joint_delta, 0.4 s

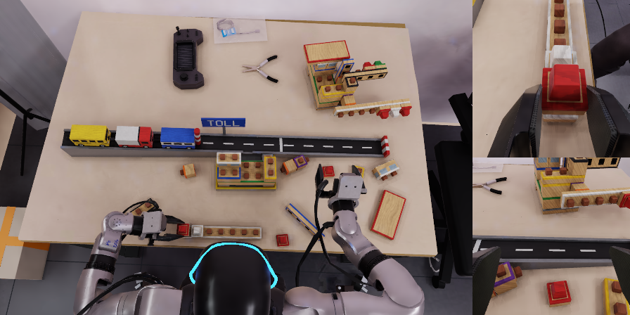R joints -41 -98 65 -25 91 -24 -27, 341 -246 144, 96 2 -26, 2 -100 0, 81. L joints 0 60 -2 -2 -30 -10 -77, 178 151 51, 4 -87 -48, -100 -5 1, 31. Camera 49 -6 985, 34 2 -94, 6 -100 0

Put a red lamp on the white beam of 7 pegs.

R500500500500500500500501 L503514465506500475529469
